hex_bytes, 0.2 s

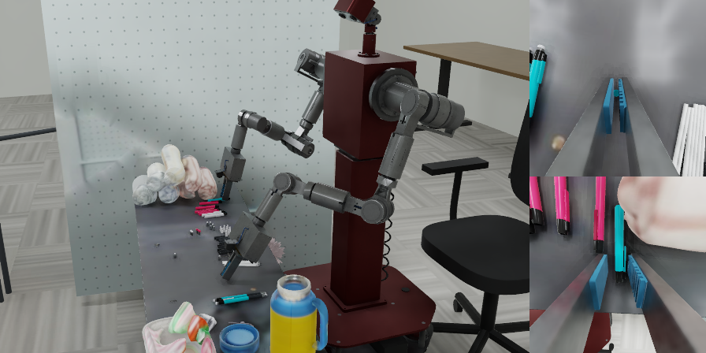R -147 832 2080, -25 96 -8, -29 1 96, 22. L -105 833 1496, -52 84 -18, -33 0 94, 5. Camera 855, 0 34 94, 100 0 0

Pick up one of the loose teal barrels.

7E380684C806802808B627F780280F80F7FA7EDC05
